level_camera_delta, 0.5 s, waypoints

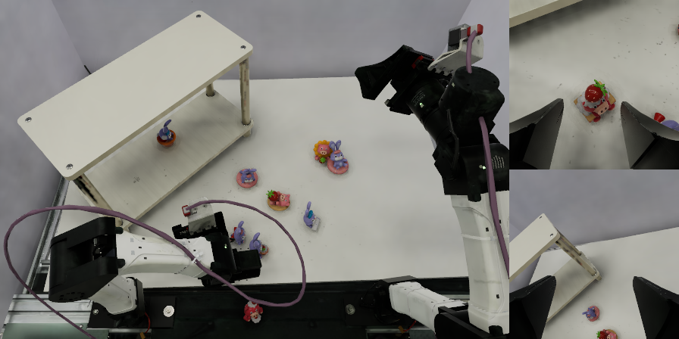R 230 495 492, -26 12 96, 87 46 18, 83. L -139 873 343, -32 43 84, 94 2 35, 63. Camera 952, 0 86 51, 100 0 0

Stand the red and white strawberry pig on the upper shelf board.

R500500500 L489537539500503498499
